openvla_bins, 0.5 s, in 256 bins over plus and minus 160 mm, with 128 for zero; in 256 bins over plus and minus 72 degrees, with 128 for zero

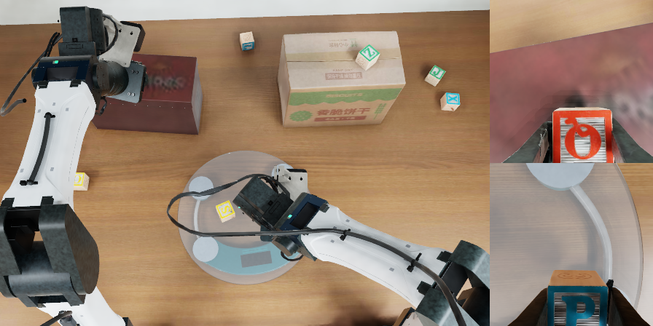R 88 109 860, 7 3 100, 100 2 -7, 29. L -207 -159 828, 14 -18 97, 97 22 -10, 29. Camera 895, 0 -36 -93

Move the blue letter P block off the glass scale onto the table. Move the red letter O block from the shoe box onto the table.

188 67 155 128 135 146 0 150 206 114 130 128 131 0
